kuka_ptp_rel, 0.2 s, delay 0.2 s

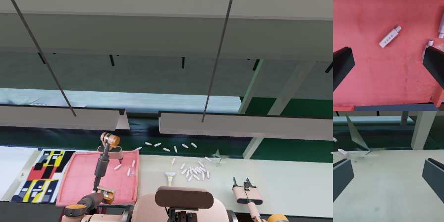R joints 60 -74 -79 -121 19 24 0, 372 -423 108, 93 -2 -36, -2 -100 0, 78. L joints -115 -84 102 -110 -14 133 -19, 454 421 117, 0 1 -100, 2 -100 -1, 78. Camera -122 42 1242, 69 3 -72, 5 -100 1

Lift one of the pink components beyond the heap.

R: PTP_REL {A1 3.96, A2 4.25, A3 -0.93, A4 -2.71, A5 3.89, A6 12.76, A7 -0.56}
R: GRIP(32.6)
